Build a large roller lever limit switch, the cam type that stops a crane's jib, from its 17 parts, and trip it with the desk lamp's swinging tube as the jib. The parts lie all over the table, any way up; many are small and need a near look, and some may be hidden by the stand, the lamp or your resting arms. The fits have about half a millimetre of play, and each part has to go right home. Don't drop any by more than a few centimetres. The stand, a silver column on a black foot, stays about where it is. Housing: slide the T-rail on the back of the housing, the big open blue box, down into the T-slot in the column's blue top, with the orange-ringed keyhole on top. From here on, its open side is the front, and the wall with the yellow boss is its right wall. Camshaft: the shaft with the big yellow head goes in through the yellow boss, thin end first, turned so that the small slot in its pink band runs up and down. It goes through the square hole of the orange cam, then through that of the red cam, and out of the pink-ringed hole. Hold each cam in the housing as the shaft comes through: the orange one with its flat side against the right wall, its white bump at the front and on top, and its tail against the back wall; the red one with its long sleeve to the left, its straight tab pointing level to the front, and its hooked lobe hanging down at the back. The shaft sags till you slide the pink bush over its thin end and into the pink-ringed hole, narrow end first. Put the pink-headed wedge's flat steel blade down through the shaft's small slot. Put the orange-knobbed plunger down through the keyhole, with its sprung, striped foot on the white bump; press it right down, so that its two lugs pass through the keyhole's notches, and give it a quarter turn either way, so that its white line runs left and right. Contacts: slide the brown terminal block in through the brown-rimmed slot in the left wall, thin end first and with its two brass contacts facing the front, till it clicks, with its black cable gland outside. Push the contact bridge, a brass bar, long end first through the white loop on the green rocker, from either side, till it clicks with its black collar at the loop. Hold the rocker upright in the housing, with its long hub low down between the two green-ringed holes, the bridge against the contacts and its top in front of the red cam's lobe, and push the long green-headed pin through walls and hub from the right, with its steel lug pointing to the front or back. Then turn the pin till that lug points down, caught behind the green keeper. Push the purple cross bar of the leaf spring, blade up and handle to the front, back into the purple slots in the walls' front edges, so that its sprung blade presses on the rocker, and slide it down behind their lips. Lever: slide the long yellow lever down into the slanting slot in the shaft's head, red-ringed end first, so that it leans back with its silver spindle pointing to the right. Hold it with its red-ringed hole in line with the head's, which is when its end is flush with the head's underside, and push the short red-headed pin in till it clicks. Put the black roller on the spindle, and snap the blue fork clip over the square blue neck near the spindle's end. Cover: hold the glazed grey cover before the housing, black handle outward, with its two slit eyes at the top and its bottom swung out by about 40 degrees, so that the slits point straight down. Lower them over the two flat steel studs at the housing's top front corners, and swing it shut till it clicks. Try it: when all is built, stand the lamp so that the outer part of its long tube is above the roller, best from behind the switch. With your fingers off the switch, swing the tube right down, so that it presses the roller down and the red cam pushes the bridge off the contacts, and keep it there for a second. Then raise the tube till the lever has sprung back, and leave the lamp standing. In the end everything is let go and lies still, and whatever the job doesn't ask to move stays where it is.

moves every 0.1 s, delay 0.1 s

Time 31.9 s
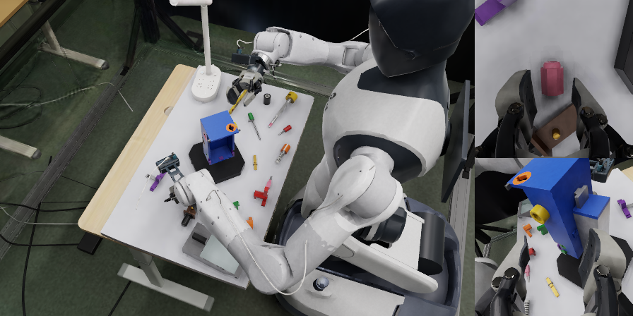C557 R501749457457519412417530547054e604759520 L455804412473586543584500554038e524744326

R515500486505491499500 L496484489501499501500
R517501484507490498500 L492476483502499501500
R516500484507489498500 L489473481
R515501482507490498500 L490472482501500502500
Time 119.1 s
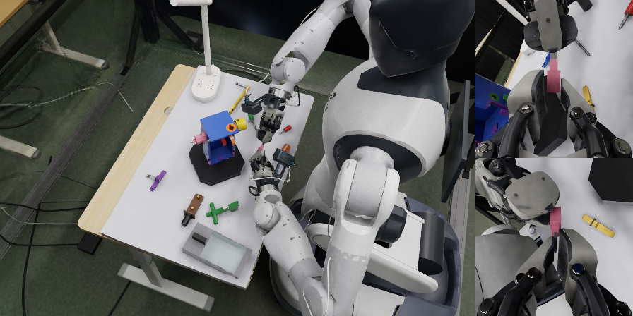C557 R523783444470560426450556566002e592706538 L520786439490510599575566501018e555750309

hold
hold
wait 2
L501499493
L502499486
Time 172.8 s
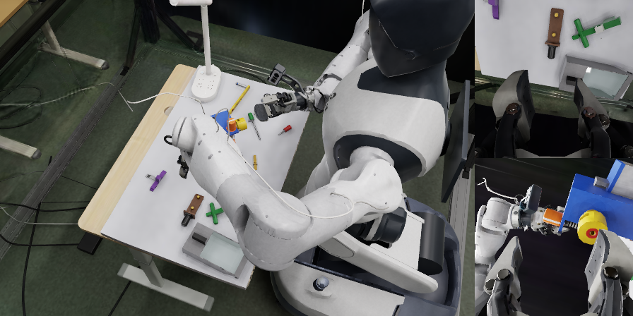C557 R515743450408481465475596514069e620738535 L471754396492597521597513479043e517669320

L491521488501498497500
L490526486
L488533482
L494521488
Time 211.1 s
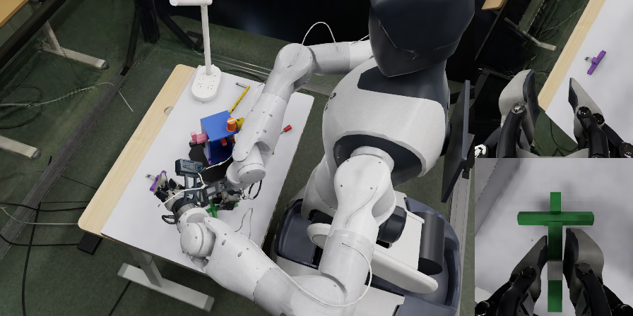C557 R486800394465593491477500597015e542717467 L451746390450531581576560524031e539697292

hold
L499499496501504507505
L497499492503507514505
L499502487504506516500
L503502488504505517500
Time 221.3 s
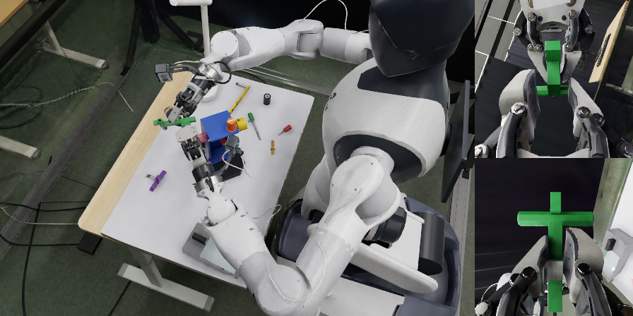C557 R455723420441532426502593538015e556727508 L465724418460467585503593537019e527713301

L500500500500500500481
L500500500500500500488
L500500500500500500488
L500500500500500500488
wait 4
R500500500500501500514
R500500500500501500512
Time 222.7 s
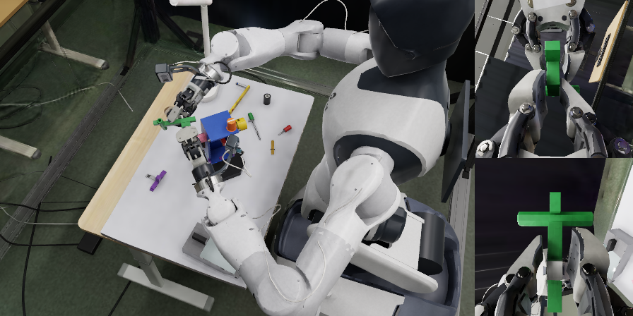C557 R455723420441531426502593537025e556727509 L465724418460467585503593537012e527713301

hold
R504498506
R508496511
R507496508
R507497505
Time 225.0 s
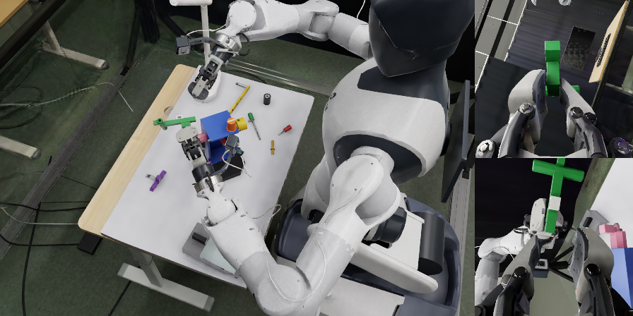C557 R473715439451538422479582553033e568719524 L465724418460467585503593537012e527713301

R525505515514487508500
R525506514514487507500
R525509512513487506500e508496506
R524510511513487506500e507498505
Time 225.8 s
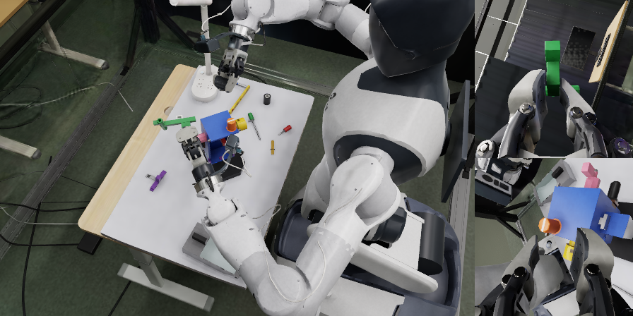C557 R493723447472559425445555563033e575714530 L465724418460467585503593537012e527713301

R523521505513486504500
R523523505513486504500
R523525504514486504500
R523526503514486503500e504487503
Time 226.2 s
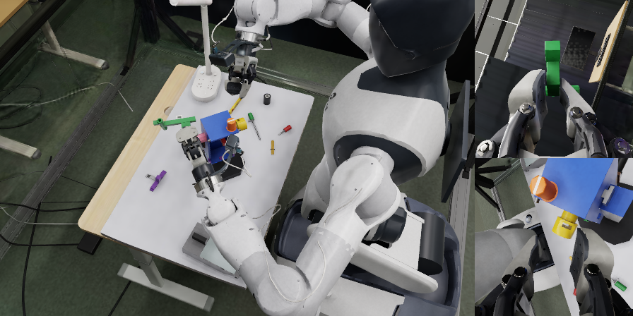C557 R503733450483573434428537559033e576712531 L465724418460467585503593537012e527713301

R523528502514486503500e504486503
R522531504515487503500
R514519502509492501500
R514519501508492501500
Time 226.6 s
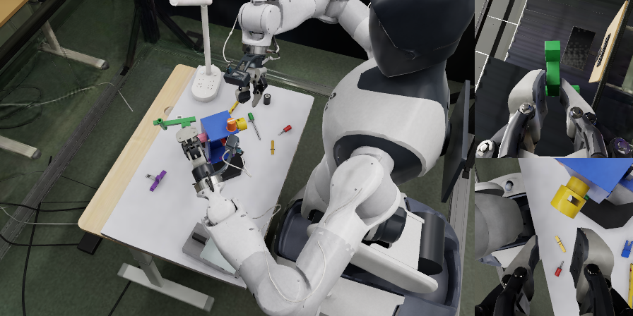C557 R511743451491583445418525552033e577708532 L465724418460467585503593537012e527713301

R516526502511489502500e501488500
R515523500509491501500e501485500
R513523502509492501500
R515528502511489502500
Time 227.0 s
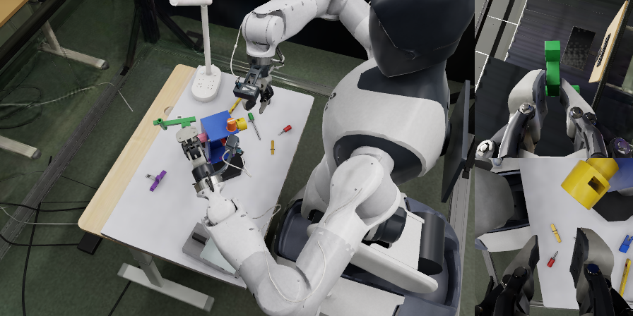C557 R516752452494589456412516544033e577706531 L465724418460467585503593537012e527713301

R515525500509490501500
R515526499509491500500e496490497
R515531501510490501500e495488496
R515528502510491501500
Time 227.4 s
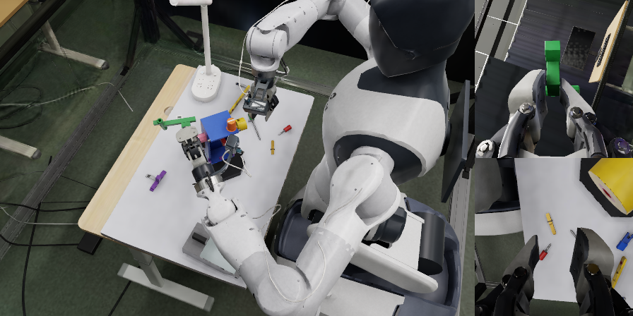C557 R521762452498594466407510535033e575705530 L465724418460467585503593537012e527713301

R514529502509492500500
R513532501510491501500
R515534501510490500500e489496492
R515534500509491500500e488495491
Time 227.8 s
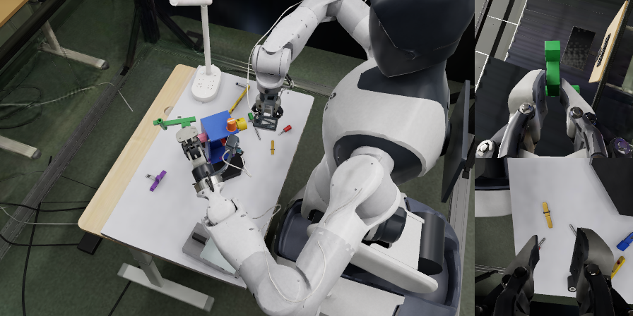C557 R526774453499598479403504524033e572704528 L465724418460467585503593537012e527713301

R512535503509492500500
R512535502508492500500
R509524500505495499500
R508519499504496499500e491497492
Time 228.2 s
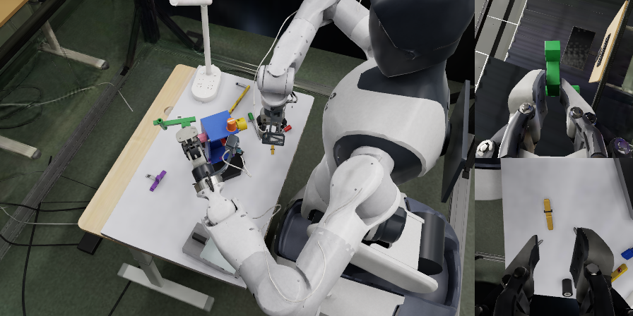C557 R530786453500600491401501514033e568704525 L465724418460467585503593537012e527713301

R504519500504496500500e491495491
R505519502504496500500
R504515502503497500500
R504512501503498500500
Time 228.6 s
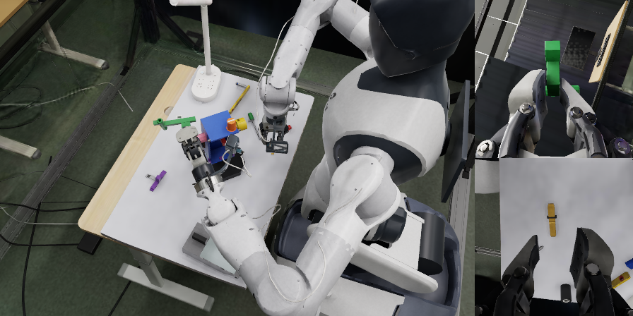C557 R532794453500600496400500508033e565704522 L465724418460467585503593537012e527713301

R503510500
R502509500502499500500e494495494
R502509501502498500500e494494494
R501508502
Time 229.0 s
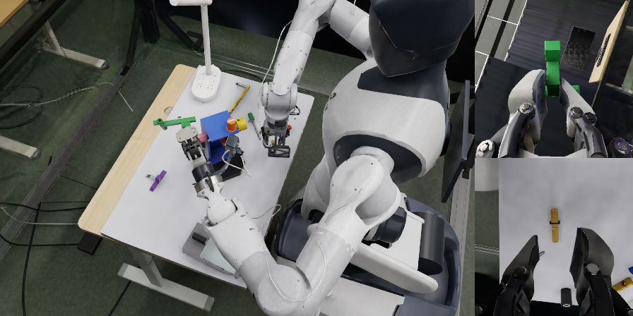C557 R532797453500600498400500506033e563705521 L465724418460467585503593537012e527713301

R501508502502499500500
R501505501
R501503500
hold
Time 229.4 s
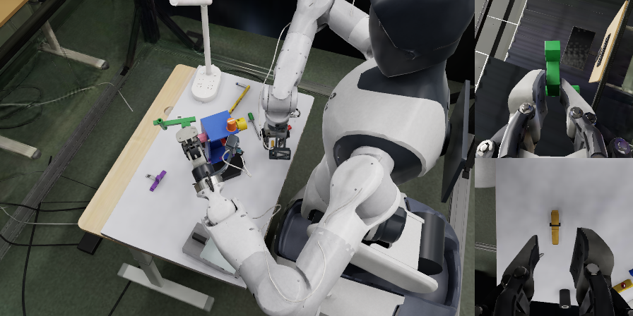C557 R533799454500600500400500505033e562705519 L465724418460467585503593537012e527713301

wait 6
R500509501500499500493
R501519501500499500493
R503522500500500499495
R502521500
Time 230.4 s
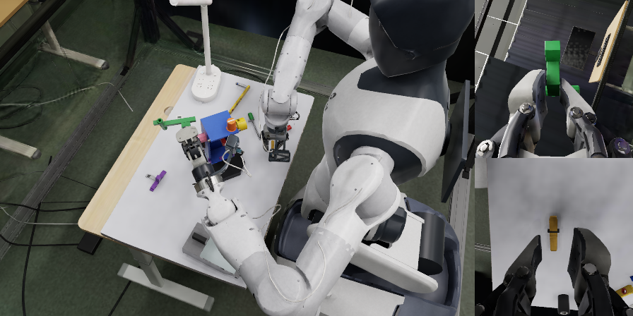C557 R533805454500600501400500504027e561707518 L465724418460467585503593537012e527713301

R501516500
R501512500
R501507499
R500505500
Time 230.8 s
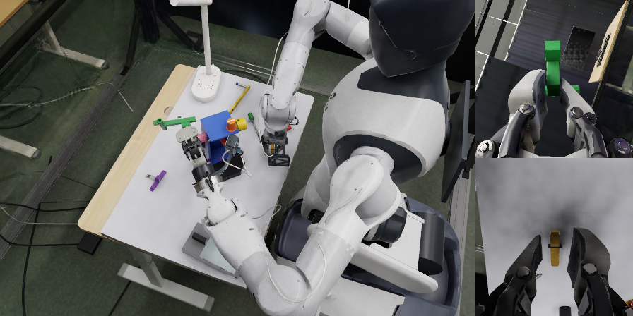C557 R533810454500600501400500504027e560710518 L465724418460467585503593537012e527713301

R500503500
hold
R500500499500499500473
R500500499500499500473
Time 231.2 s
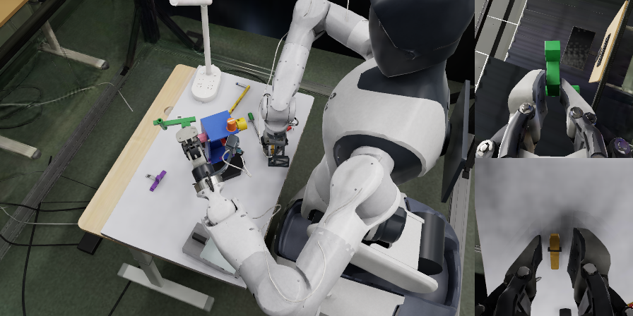C557 R533811454500600501400500504016e560711517 L465724418460467585503593537012e527713301

R501500499500500500484
R501500500500500500490
R501500500500500500491
R501500500500500500491
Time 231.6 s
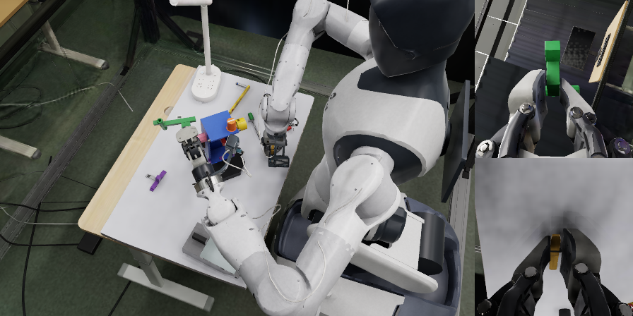C557 R533811454500600501400499504010e560711517 L465724418460467585503593537012e527713301

R501500500500500500491
R501496500
R501492500
R499482501
R498474500
R497481500
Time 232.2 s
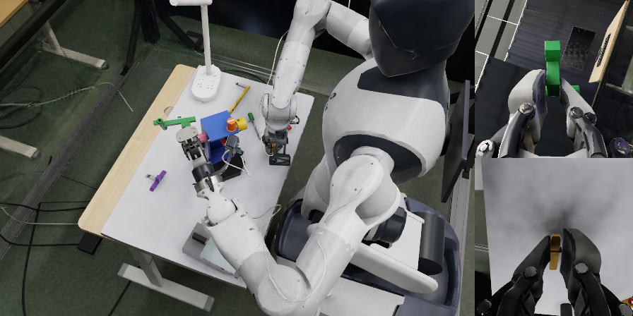C557 R533807454500600501400500504010e560709518 L465724418460467585503593537012e527713301

R498492500
hold
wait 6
R499493498495502499491 L507511493500502500490
R497486497490505499491 L514523486500504499490
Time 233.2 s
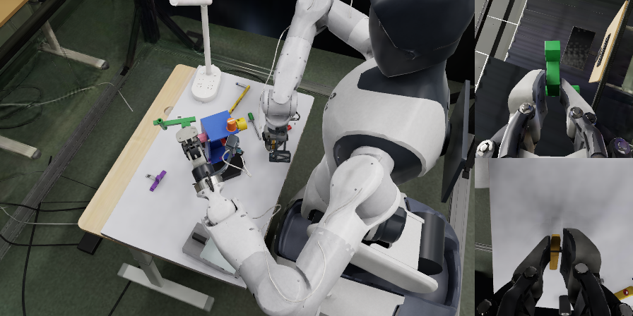C557 R533803454500600499400500504010e562707519 L466724418460467585503593538012e528713301

R495482497488506500491 L515532481499504498490
R497489498493503500491 L508521488
R497489498493503500491 L510520489499503498490
R498486497490505499491 L516523487499505498490
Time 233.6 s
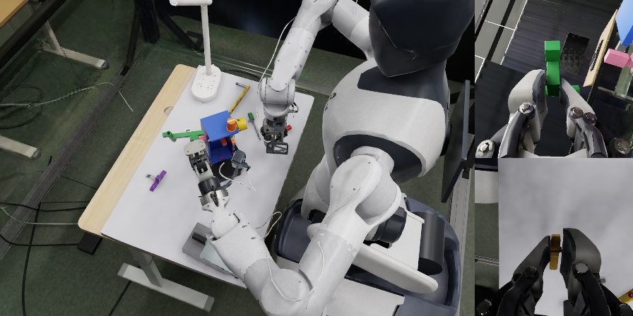C557 R532798453501599487401502510009e568706525 L471733413465467588506593537012e530713300

R496483498488506499491 L519531483498506498490e511507494
R496483497488506499491 L521530485498506497490e511508495
R495482497488506499491 L521528487498506496490
R495482497488506500491 L523527488498507497490
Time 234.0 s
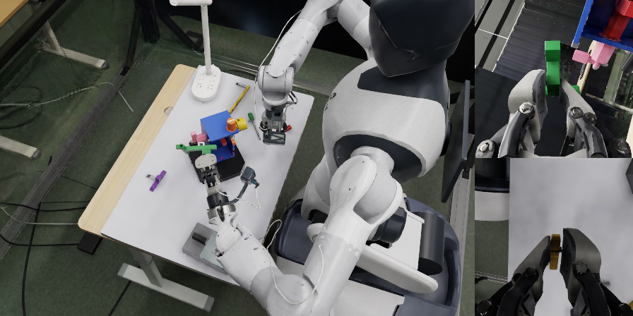C557 R531791451501596471402506517009e574706530 L480743408472470591512593535012e533715298

R495483498488506500491e520508512 L526526490498508496490
R496483498488506499491e519509511 L529525493497509495490
R497483496488506499491 L530523495496509495490
R496483497488506499491 L531520498496509494490
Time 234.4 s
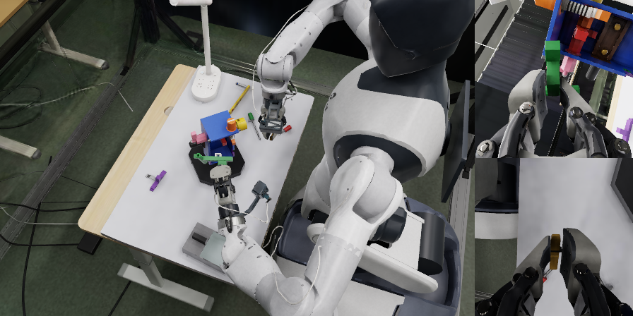C557 R529784450499589455403510523009e582708534 L491752405482474595521593530012e535716297

R497483497488506499491 L534517502496509494490e509502496
R496484498488506499491 L536515505496510494490e509503496
R496484498488506499491 L534511509496509493490
R496484498488506499491 L533508513495508493490
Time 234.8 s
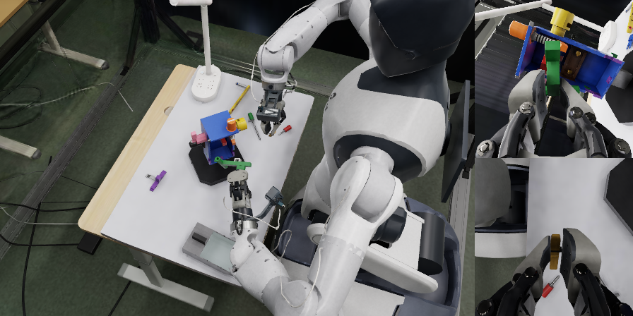C557 R528777449496580441406516529009e588709537 L504759406493481598533592521012e537716296

R496484498488506499491 L533506515495508493490
R496484498488506498491 L532505518496507493490
R496484498488506498491 L530503522496506493490
R495484498489506499491 L530501525497506493490
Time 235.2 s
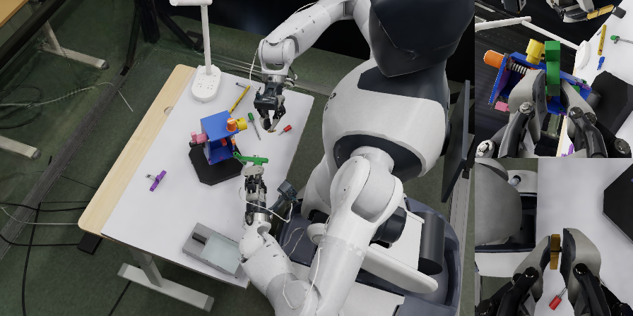C557 R527770448492569428408523533009e594710539 L517762413502488599543590510012e537717296

R496484498488507499491 L526498528497505493490
R497483498488506499491e514510503 L523498530497504494490
R498484498488506499491 L522496531498504495490
R497483497488506499491 L520497533498503495490
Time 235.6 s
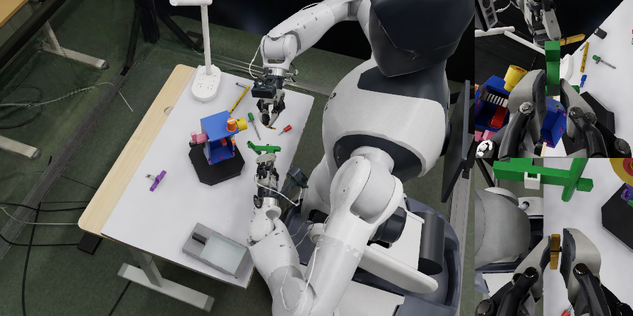C557 R525762447485555418412531537009e600713540 L527763425507494600552585502012e536722299

R497484497488505498491 L517496535498502495490
R497484497489505499491 L515496534499502495490e498525514
R497491499493504499491 L510496521500502497490e501518509
R497487498490505499491 L503497507
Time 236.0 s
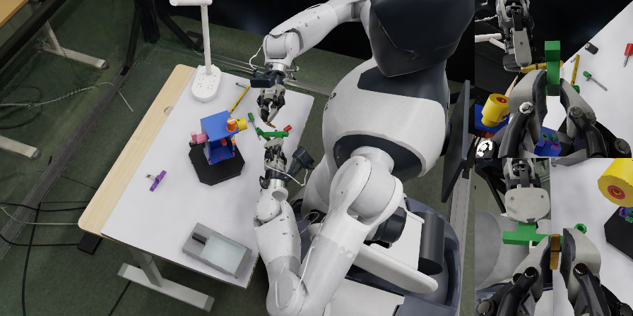C557 R524756446480543412415537537009e603714540 L533762436510496599557582498012e534729303

R496481497486507499491
R498486498490505499491
R499490498492503498491
R498488498491504499491
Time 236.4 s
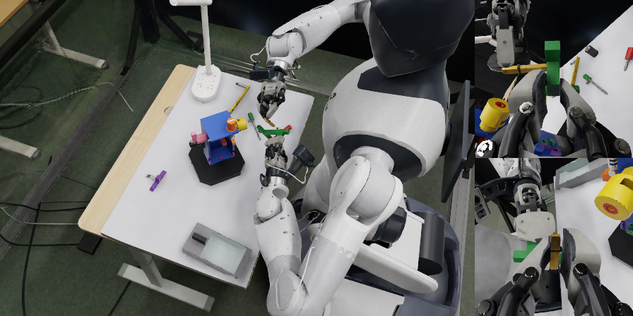C557 R522749445474529408418544537009e606715541 L533762437510495599558582498012e534730304

R498489499492504499491
R499492499493503499491
R498493499494503499491
R501499499497502499491
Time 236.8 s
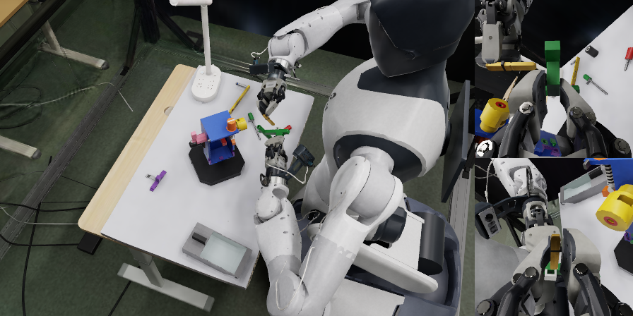C557 R522745444470521407420548536009e608716541 L533762437510495599558582498012e534730304

R503504499
R504507500
R504507500
R503504499
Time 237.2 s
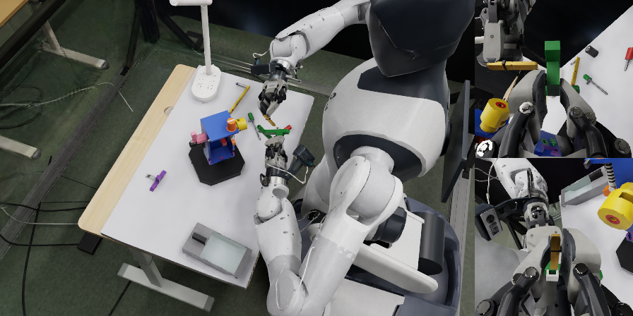C557 R523746444469520407421549537009e609717541 L533762437510495599558582498012e534730304

R501502499
hold
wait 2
R501503500499500498491
R502505499499501497491
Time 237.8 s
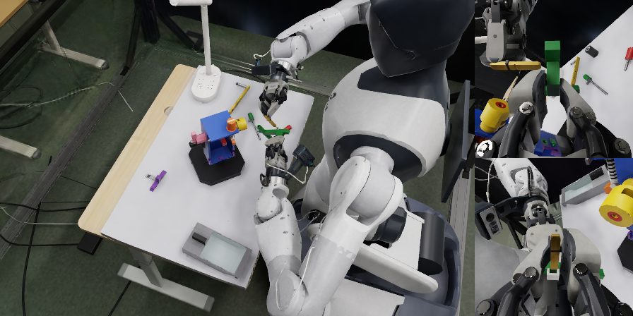C557 R523747444469519407421550536009e609717541 L533762437510495599558582498012e534730304

R502504499
R502502499
hold
hold
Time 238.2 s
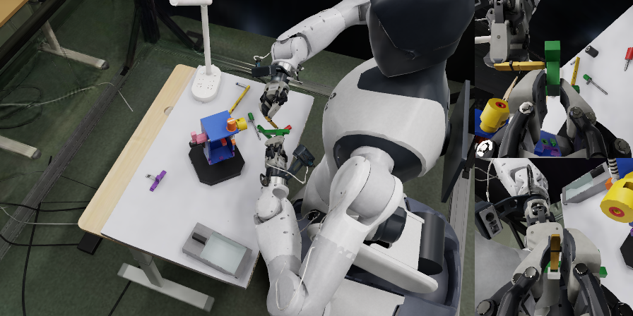C557 R524748444469519407422551537009e610717541 L533762437510495599558582498012e534730304

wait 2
R500501500
R501502500
R502503500
R502503500
R502503500
R502502500
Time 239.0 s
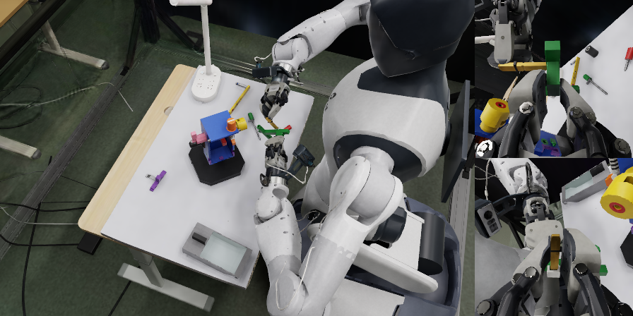C557 R524749444469520407422551537009e610717541 L533762437510495599558582498012e534730304

R503502500
R503503500
R502502500
R501502500
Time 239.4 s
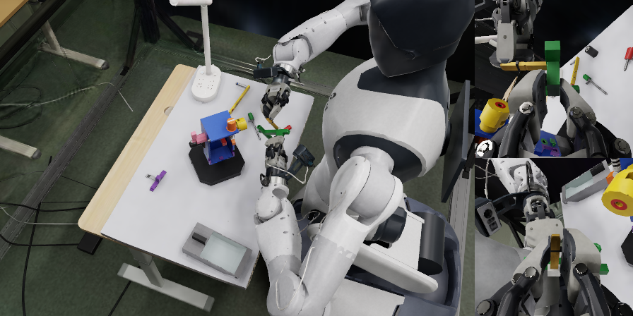C557 R525750444469519407422551537009e611717541 L533762437510495599558582498012e534730304

hold
hold
R501502500
R502504500
R503504500
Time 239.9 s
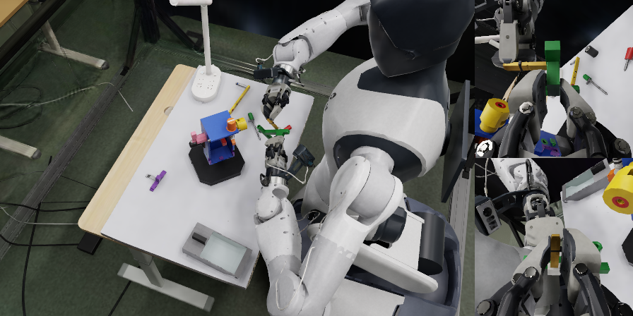C557 R525750444469519407422551537009e611718541 L533762437510495599558582498012e534730304

R503505500
R504505500
R504506500
R504505500
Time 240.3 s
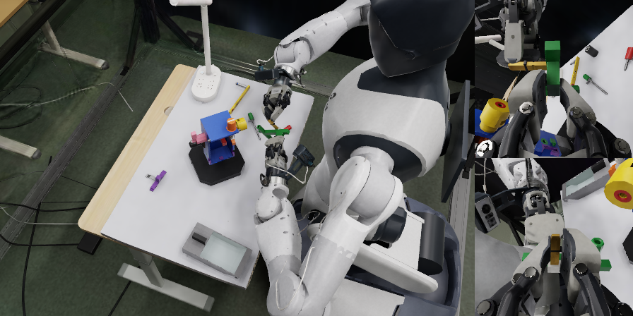C557 R526752444469519407422551537009e611718541 L533762437510495599558582498012e534730304

R504505500
R503505500
R503505500
R503505500
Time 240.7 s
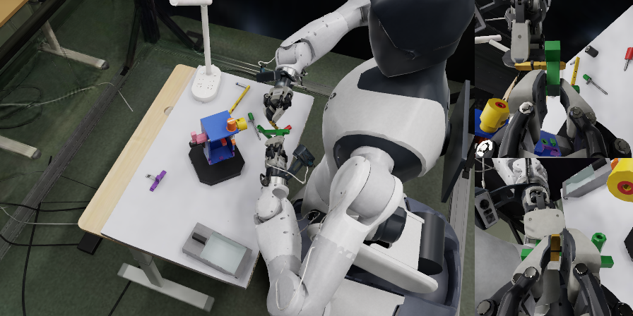C557 R527753444469519407422551537009e612718541 L533762437510495599558582498012e534730304

R503505500
R504506500
R504505500500501500491
R503505500
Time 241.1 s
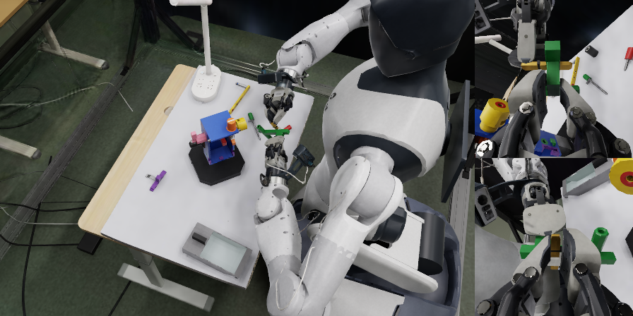C557 R529755444468519407422551537009e613719541 L533762437510495599558582498012e534730304

R503505500
R503505500
R504506500
R504505500
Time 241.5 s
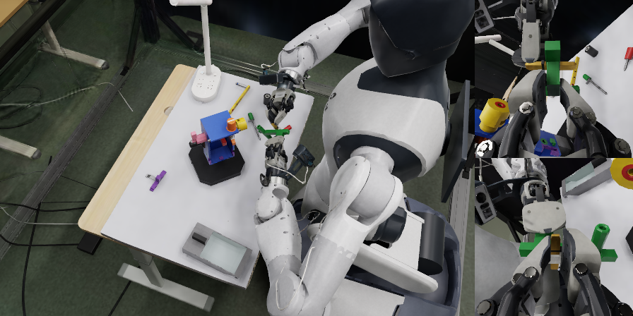C557 R529756444468519407422551537009e614719541 L533762437510496599558582498012e534730304

R503504500
R502504500
R502504500
R502504500
R502504500
R502504500
R502504500
R502503500
R501503500
R501502500
R501502500
R501502500
R501502500
R501502500
R501502500
R501502500
R501502500
R501502500502499499491
R501501500503498498491
R501501499
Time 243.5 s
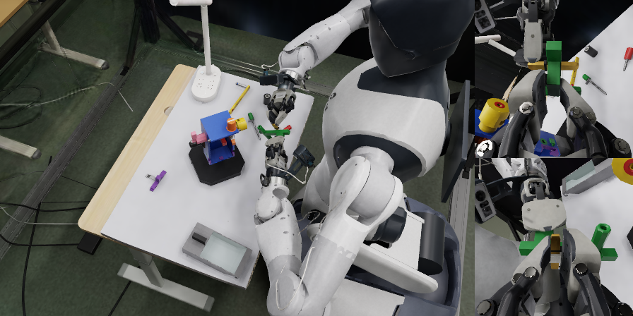C557 R530757444468520407423551537009e614719541 L533762437510496599558582498012e534730304

R500501499
R500502499
R500503499
R501503500
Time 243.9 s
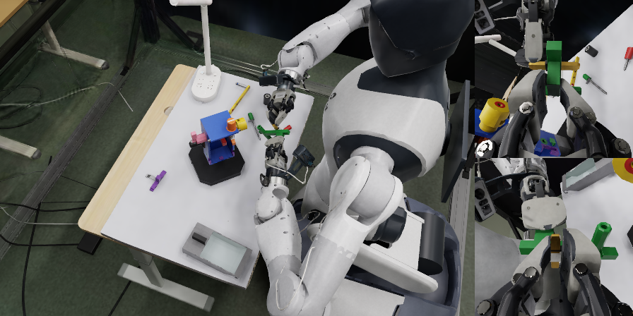C557 R530757444469521407423551537009e613719541 L533762437510496599558582498012e534730304

R502502501
R502502500
R502502500
R502503500
